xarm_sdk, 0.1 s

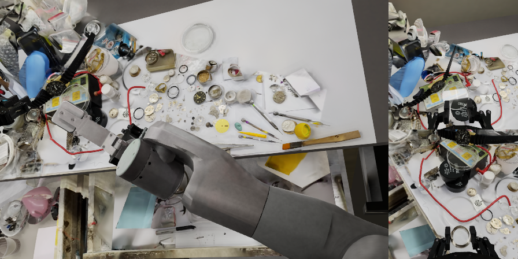R 377 102 83, 56 52 -65, 68 -74 0, 32. L 488 260 197, 65 -40 -64, -46 -88 7, 29. Camera 73 -236 702, 39 25 -89, -22 -91 -36
right.set_servo_cartesian([377.1, 101.7, 82.7, 180.0, -49.6, 42.6])
right.set_gripper_position(385)
left.set_servo_cartesian([487.9, 259.9, 197.0, 173.5, -49.6, -22.7])
left.set_gripper_position(354)

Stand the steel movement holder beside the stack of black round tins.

right.set_servo_cartesian([381.2, 137.6, 80.4, 179.8, -49.7, 43.6])
right.set_gripper_position(0)
left.set_servo_cartesian([488.0, 259.9, 196.8, 173.5, -49.6, -22.7])
left.set_gripper_position(366)
